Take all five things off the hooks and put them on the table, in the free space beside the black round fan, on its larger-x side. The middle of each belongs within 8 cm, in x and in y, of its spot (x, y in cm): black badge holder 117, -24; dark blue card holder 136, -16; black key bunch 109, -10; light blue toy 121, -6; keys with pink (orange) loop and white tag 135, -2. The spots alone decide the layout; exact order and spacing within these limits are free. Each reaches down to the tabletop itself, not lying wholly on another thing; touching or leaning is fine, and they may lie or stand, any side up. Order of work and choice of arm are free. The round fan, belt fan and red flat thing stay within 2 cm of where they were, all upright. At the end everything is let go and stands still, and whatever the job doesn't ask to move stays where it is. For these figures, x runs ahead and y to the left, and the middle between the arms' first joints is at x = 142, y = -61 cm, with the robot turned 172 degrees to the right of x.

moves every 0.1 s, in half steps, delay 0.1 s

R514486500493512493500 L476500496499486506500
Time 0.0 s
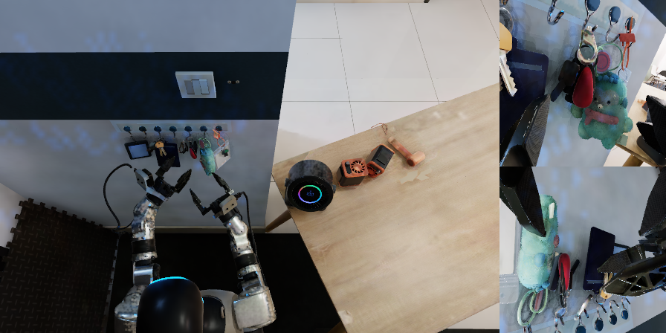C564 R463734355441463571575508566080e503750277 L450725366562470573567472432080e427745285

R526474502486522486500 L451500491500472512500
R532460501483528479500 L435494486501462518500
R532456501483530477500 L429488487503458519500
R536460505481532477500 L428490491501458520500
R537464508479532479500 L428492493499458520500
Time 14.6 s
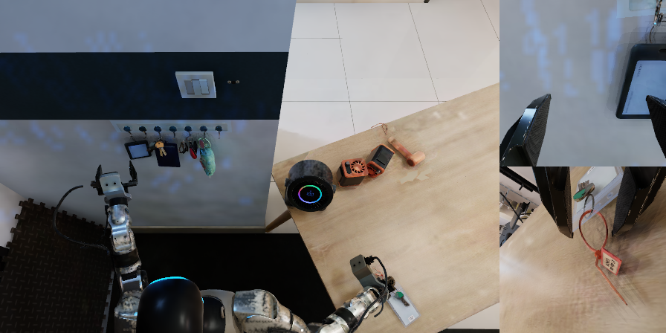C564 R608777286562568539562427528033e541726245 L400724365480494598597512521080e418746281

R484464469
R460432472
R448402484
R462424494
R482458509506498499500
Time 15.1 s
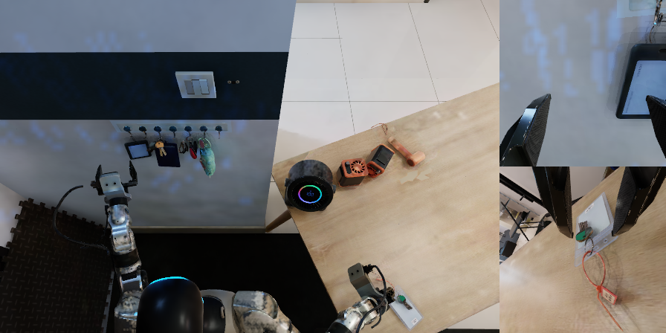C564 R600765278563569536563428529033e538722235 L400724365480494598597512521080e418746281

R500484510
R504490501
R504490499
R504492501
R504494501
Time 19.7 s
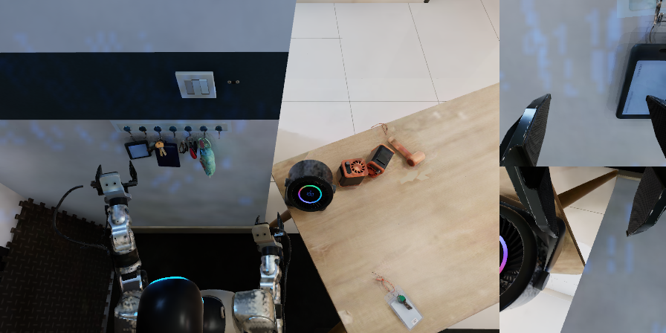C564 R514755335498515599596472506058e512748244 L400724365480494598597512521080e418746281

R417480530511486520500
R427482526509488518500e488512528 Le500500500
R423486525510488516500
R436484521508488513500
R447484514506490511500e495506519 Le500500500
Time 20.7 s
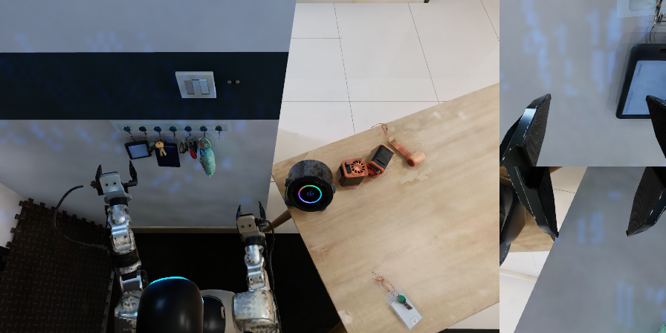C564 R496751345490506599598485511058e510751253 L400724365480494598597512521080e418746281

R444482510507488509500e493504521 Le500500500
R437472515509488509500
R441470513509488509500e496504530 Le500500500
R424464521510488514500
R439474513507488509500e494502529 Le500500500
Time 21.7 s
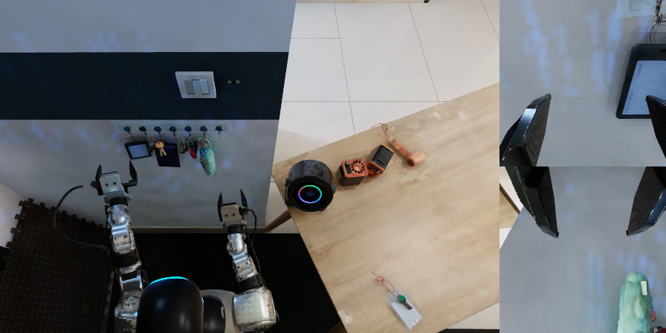C564 R484747352487500599599493513058e507752264 L400724365480494598597512521080e418746281

R435464513509488509500
R446466510509490507500e488498528 Le500500500
R448472506507490505500
R446470506507488507500
R453470505507490507500e491498523 Le500500500
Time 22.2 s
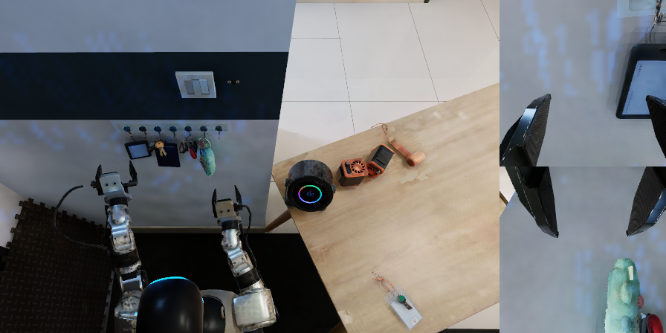C564 R479745355485498599599495514058e506752268 L400724365480494598597512521080e418746281

R453472503505488507500
R453472501507488507500
R453470503507490505500
R453472503507490505500
R451468503507490505500
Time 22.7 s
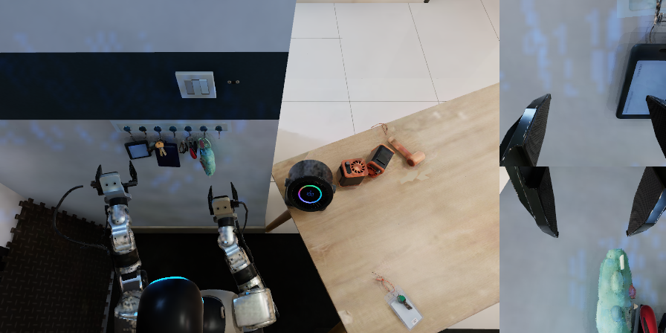C564 R476743356485497599599497515058e505752271 L400724365480494598597512521080e418746281

R458472500507490505500e493496517 Le500500500
R458470500507490505500
R458472498507488505500
R462474496508490503500
R464474495508490503500
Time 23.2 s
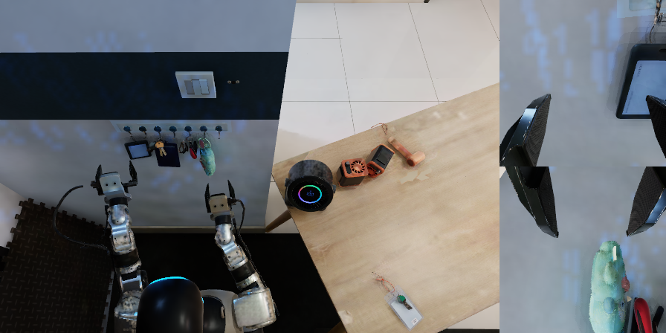C564 R475743357485497599599498515058e504751273 L400724365480494598597512521080e418746281

R464474495508490503500
R464474495508490503500
R464474495508490503500
R473480494506492503500
R484486496504496503500
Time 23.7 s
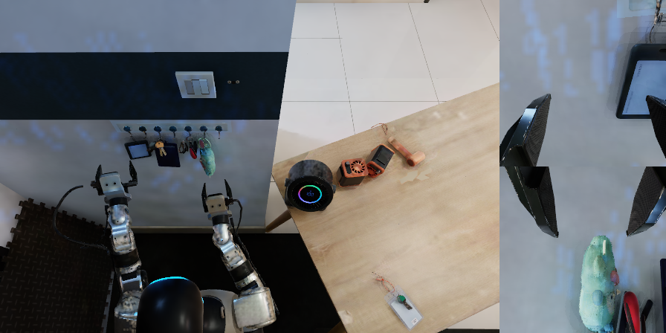C564 R471741357482495598598499518058e504751273 L400724365480494598597512521080e418746281

R492490499
R496494499
hold
hold
hold
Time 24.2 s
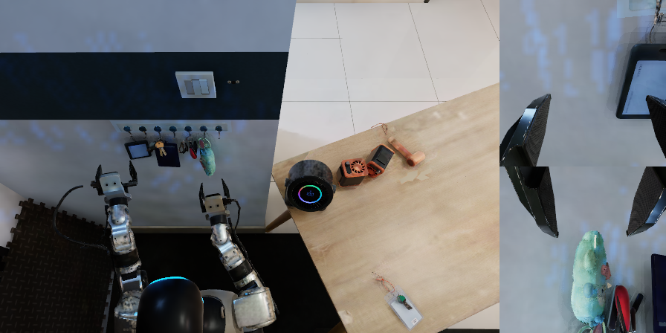C564 R470739357481493598598499519058e503750276 L400724365480494598597512521080e418746281

hold
R494496529
R485492556
R480494578
R492508553
R497512544494500499500
R498508542
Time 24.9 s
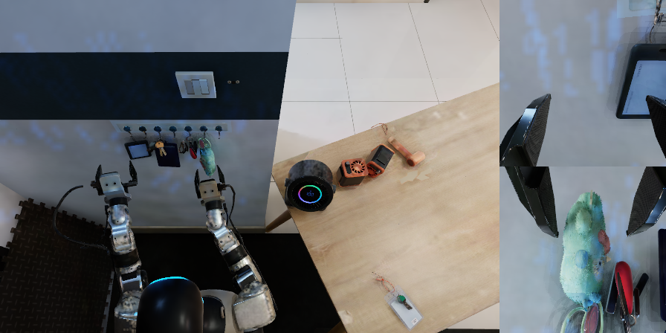C564 R467737368480492598598498520058e499747284 L400724365480494598597512521080e418746281

R496502540
R501506533
R504506517498502502460
R503502509498502502460
R503500505500502502460
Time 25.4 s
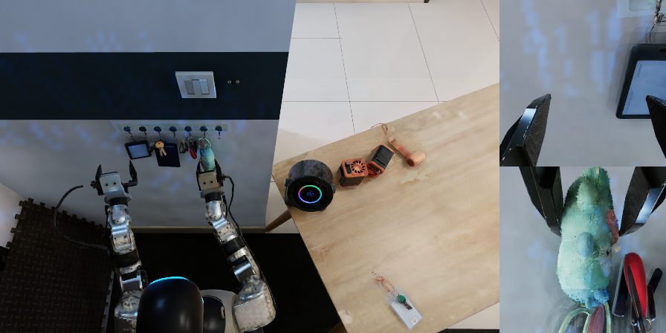C564 R466737374480493598598498520036e498745289 L400724365480494598597512521080e418746281

R501498504500500502464
R502498502500500502465
R502498502500500500466
hold
R501490496
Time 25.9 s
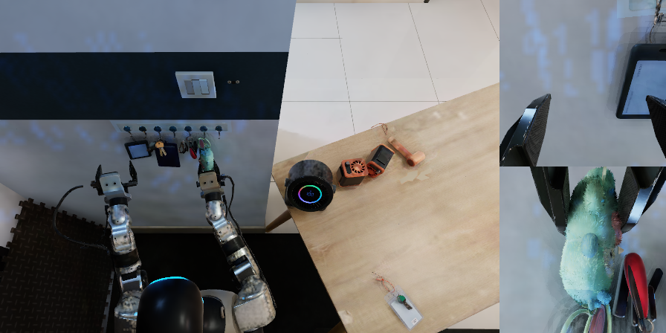C564 R466737374480493598598499520035e498745289 L400724365480494598597512521080e418746281

R499480492
R500472484
R501470478
R502480470
R503484466
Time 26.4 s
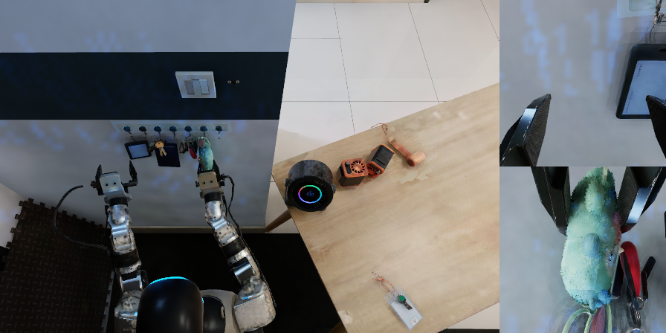C564 R466732371480493598598499520034e498746288 L400724365480494598597512521080e418746281

R502490472
R503490478
R505494481
R505496481
R505496481
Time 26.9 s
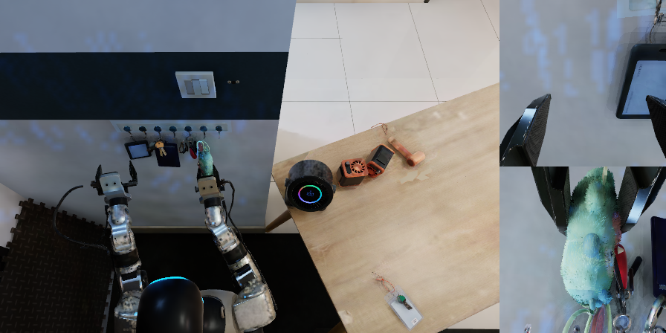C564 R466730366480493598598500520034e499747285 L400724365480494598597512521080e418746281

R507496483
R507494483
R504496486
R503500490
R503504494
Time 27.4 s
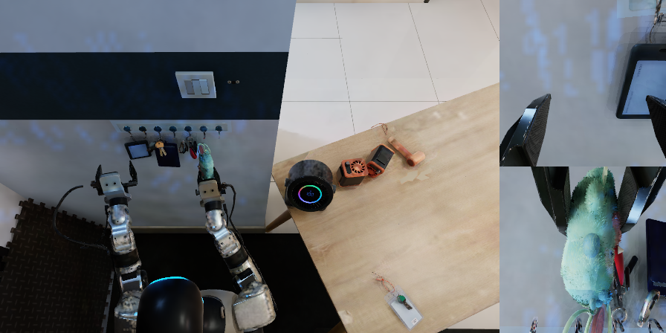C564 R467728363480493598598500521034e500748283 L400724365480494598597512521080e418746281

R503506496
R502506498
R502504498
hold
hold
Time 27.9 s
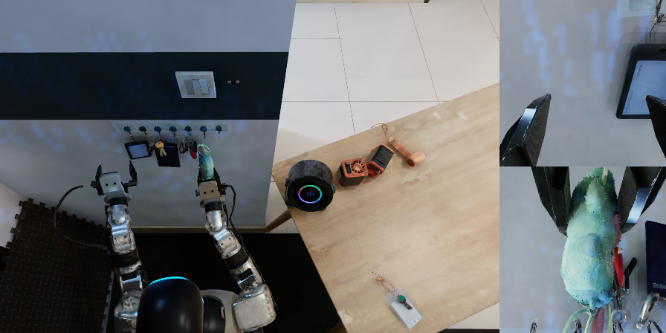C564 R467729363480493598598500520034e500748283 L400724365480494598597512521080e418746281

hold
hold
R530490500503504496490
R557478498507508493490
R575470499509508491490
R551478500507506495490
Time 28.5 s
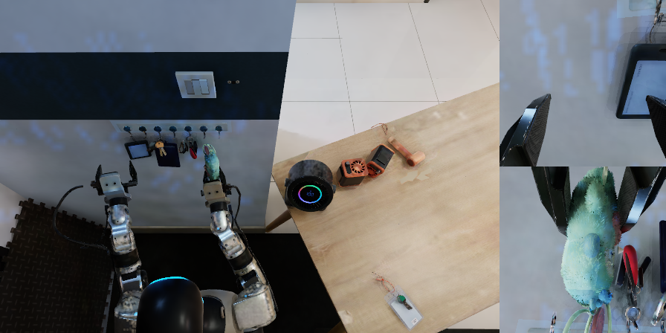C564 R475726363483490598598494516034e504748282 L400724365480494598597512521080e418746281

R553478500505506493490
R565478500504508488490
R579474498506510485490
R555482498503506492490
R557484498501508490490
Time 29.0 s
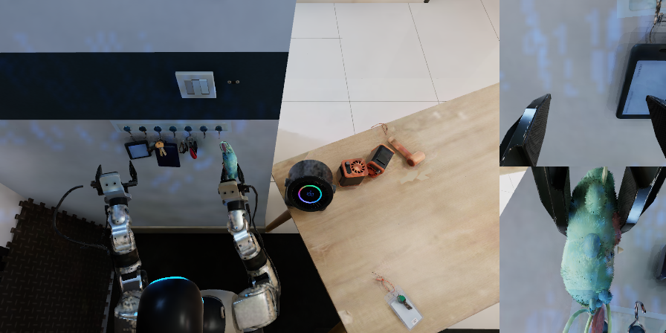C564 R488721362488487598598484510033e512748282 L400724365480494598597512521080e418746281

R567486498502510484490
R587482499503514478490
R557488500502508488490
R559488501498510488490
R571492500496512483490
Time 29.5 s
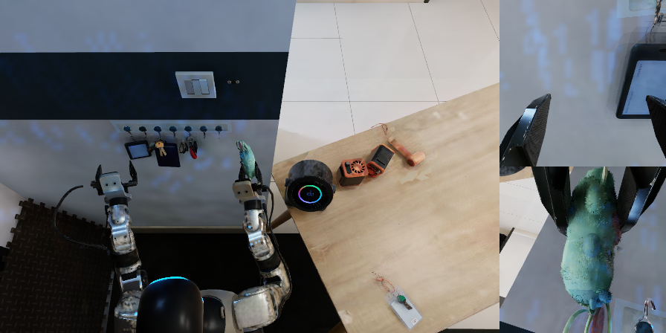C564 R500719362491487599596473505033e520745280 L400724365480494598597512521080e418746281

R587490499495516477490
R591490500495518477490
R593490500493518479490
R593492502493518479490
R597496500491520482490
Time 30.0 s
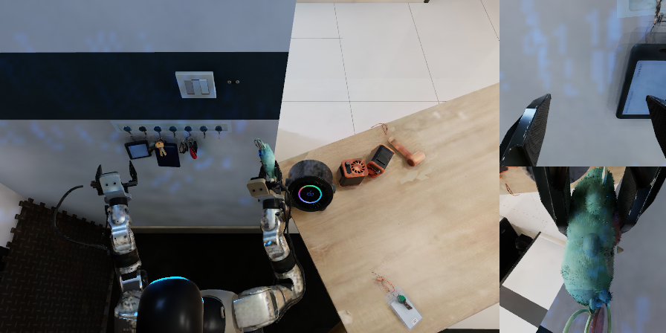C564 R518717362499492600589455497033e529741279 L400724365480494598597512521080e418746281

R599498499489522482490
R602496497489524482490
R573496499494518489490
R573496497491518491490
R586496495489520490490
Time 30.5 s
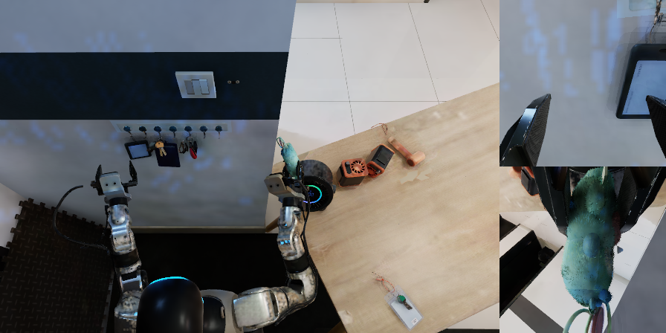C564 R532717361509499600583444492033e536736277 L400724365480494598597512521080e418746281

R604496491488524486490
R580498492491518493490
R578494490493518493490
R585494486491520493490
R602496483487526490490
